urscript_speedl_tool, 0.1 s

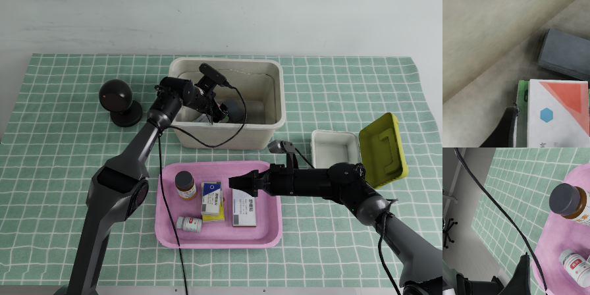R 43 674 267, -88 43 18, 47 80 38, 70. L -22 779 545, 37 85 39, 73 0 -69, 74. Camera 862, 0 89 46, 100 0 0

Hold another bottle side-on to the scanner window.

speedl(in_tool([0.001, 0.023, -0.020, -0.02, -0.18, -0.70]), a=5) # right
rq_move(74) # right
speedl(in_tool([0.060, -0.001, -0.110, 0.01, 0.20, -0.08]), a=5) # left
rq_move(66) # left
